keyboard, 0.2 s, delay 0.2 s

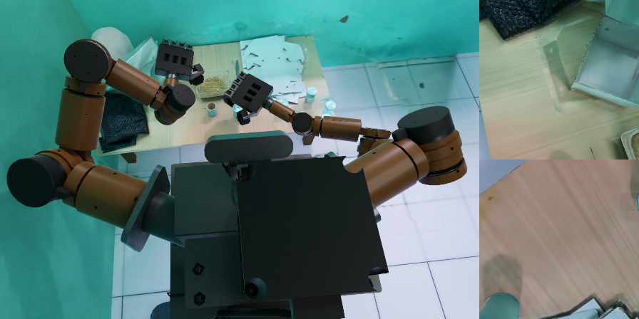R -31 1145 717, -12 99 5, 34 9 -94, 26, tips -92 -78 145, -100 -118 144, -62 -117 142, -37 -90 42, -19 -109 35. L -231 1034 818, -5 100 7, -54 -9 84, 71, tips -97 68 154, -117 142 154, -94 163 152, -37 91 42, -19 109 34. Camera 1224, -1 92 39, 100 2 0

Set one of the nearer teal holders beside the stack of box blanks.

R> f10 x2 thumb 0 -1 -1 L> x1
